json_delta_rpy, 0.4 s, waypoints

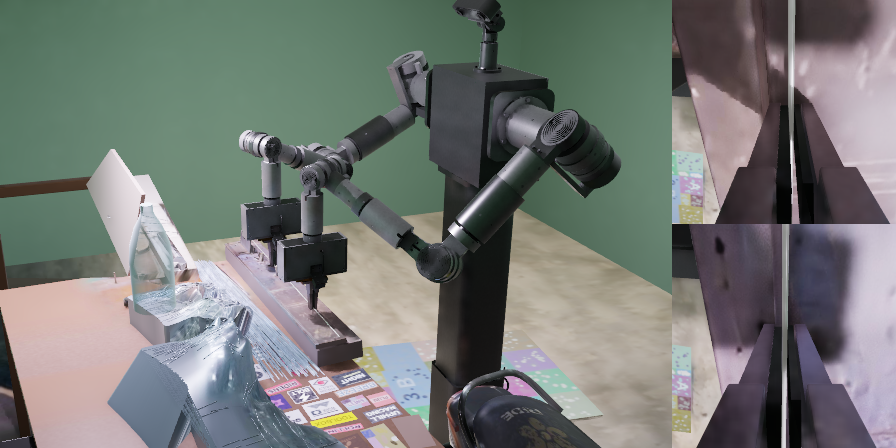R 534 -95 64, 1 1 -100, 100 6 1, 2. L 519 176 65, 0 -2 -100, 100 6 0, 2. Camera 1031 1739 857, -32 -88 -34, -94 34 0

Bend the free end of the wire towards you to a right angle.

{"right": {"position": {"x": -13.8, "y": 0.1, "z": -0.4}, "rotation": {"roll": -0.1, "pitch": 0.0, "yaw": -8.3}, "grip": 0.00}, "left": {"position": {"x": 0.1, "y": -0.3, "z": 0.0}, "rotation": {"roll": 0.0, "pitch": 0.0, "yaw": -0.2}, "grip": 0.00}}
